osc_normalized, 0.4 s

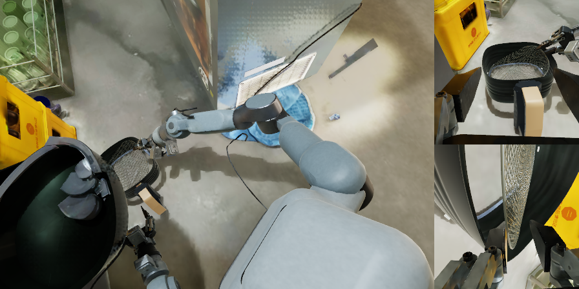R 656 -69 130, 55 49 -68, 35 60 72, 25. L 435 135 339, 83 -36 -42, -40 -92 0, 71. Camera 158 28 1333, 17 -25 -95, -82 -57 0

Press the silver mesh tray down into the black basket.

[-0.032, -0.032, -0.082, -0.389, 0.111, 0.088, 0.48, 0.000, 0.000, 0.000, 0.000, 0.000, 0.000, -0.40]
